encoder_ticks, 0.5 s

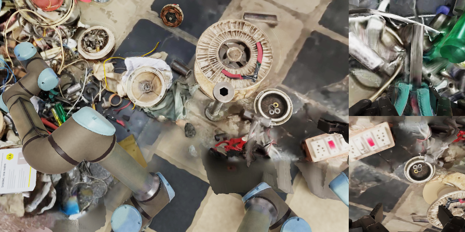R joints 45 -127 111 -95 -71 -40, 372 -361 412, 47 1 -88, 0 100 1, 87. L joints -43 -127 -81 291 103 -25, 512 743 56, -25 8 -96, -91 31 27, 55. Camera 155 101 1280, 23 5 -97, 7 -100 -4
2566,603,3306,971,1241,1596,87,1555,607,1123,5358,3225,1763,55

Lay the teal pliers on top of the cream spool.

2566,603,3306,971,1241,1596,88,1536,691,1104,5305,3199,1746,20
